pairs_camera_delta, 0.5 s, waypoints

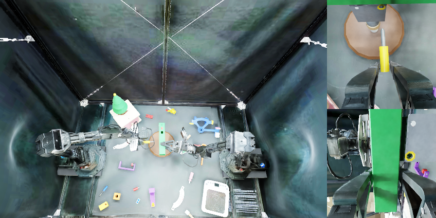R -8 210 1103, -98 -20 6, -3 42 91, 36. L -119 203 1147, 56 36 75, 4 89 -45, 13. Camera 1256, 2 -44 -90

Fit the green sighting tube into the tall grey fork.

R: rotation rx=+0.0 ry=+0.1 rz=+0.0 grip=-36 | L: position x=+19 y=-8 z=-5 rotation rx=+1.5 ry=-4.9 rz=+1.5 grip=-13
